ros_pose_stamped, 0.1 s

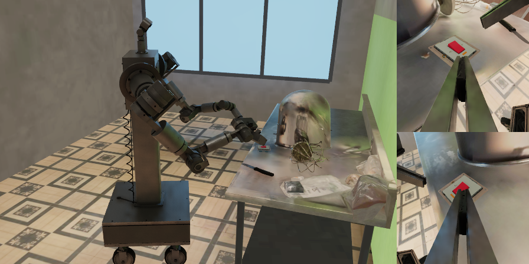R 697 -61 81, 55 60 -58, 65 -74 -14, 0. L 683 50 63, 40 -77 -49, -84 -53 14, 0. Base. Camera 234 -2084 891, 4 94 -34, 100 -4 0
right_pose: {position: {x: 0.6971, y: -0.0605, z: 0.0808}, orientation: {x: -0.844, y: -0.283, z: -0.399, w: 0.219}}
right_gripper: {position: 0.0000}
left_pose: {position: {x: 0.6827, y: 0.0503, z: 0.0633}, orientation: {x: 0.771, y: -0.386, z: 0.410, w: 0.297}}
left_gripper: {position: 0.0000}
base: {forward: 0.0000, left: 0.0000, turn_left: 0.000}

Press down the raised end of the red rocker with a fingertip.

right_pose: {position: {x: 0.7034, y: -0.0554, z: 0.0759}, orientation: {x: -0.844, y: -0.283, z: -0.400, w: 0.219}}
right_gripper: {position: 0.0003}
left_pose: {position: {x: 0.6884, y: 0.0412, z: 0.0582}, orientation: {x: 0.771, y: -0.386, z: 0.410, w: 0.297}}
left_gripper: {position: 0.0003}
